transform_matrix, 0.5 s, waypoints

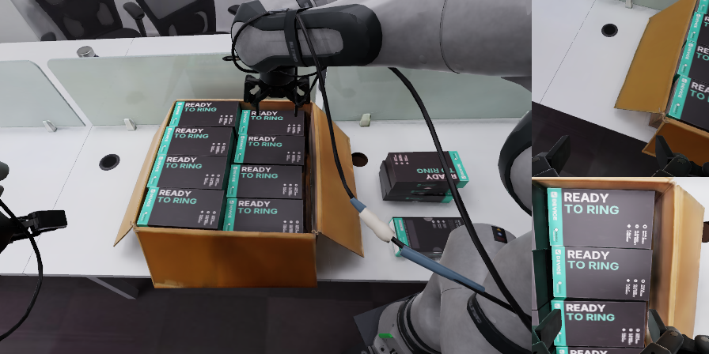R 522 -160 318, 0 4 -100, -38 -92 -4, 89. L 351 351 377, 47 -1 -88, -2 -100 0, 89. Camera 1 2 859, 54 -12 -83, -31 -95 -6
right matrix: 0.925 -0.380 0.003 0.522 -0.380 -0.924 0.037 -0.160 -0.012 -0.036 -0.999 0.318; gripper: 0.089
left matrix: 0.884 -0.022 0.466 0.351 -0.022 -1.000 -0.007 0.351 0.466 -0.004 -0.885 0.377; gripper: 0.089

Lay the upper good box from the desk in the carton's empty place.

done
